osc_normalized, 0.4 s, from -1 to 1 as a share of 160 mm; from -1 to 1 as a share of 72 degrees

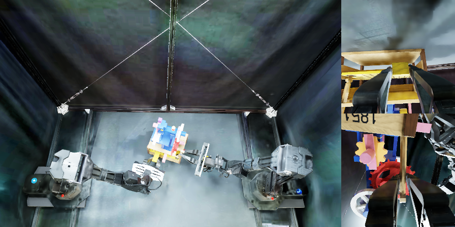R 127 -67 160, 32 94 -13, -94 31 -14, 8. L 125 64 49, 67 -22 -71, 31 95 0, 24. Camera -214 21 1231, 45 -3 -89, 0 -100 3

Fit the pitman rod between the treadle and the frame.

[0.016, -0.003, -0.024, 0.000, 0.000, 0.000, 1.00, 0.000, 0.000, 0.000, 0.000, 0.000, 0.000, 0.58]
